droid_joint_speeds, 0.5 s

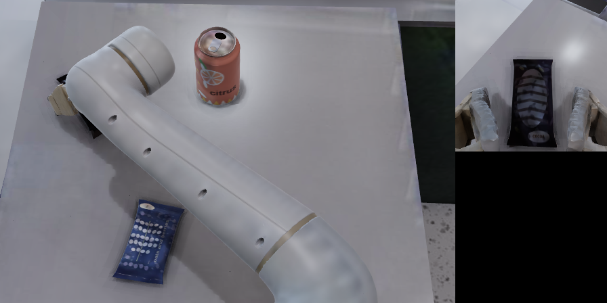R joints 32 37 20 47 -20 60 12, 795 249 31, 50 37 -78, 59 -80 0, 101. Camera 153 -10 926, 52 4 -85, 7 -100 0

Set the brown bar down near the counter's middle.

[-0.01, 0.00, 0.01, 0.04, -0.02, -0.04, 0.02, 0.44]
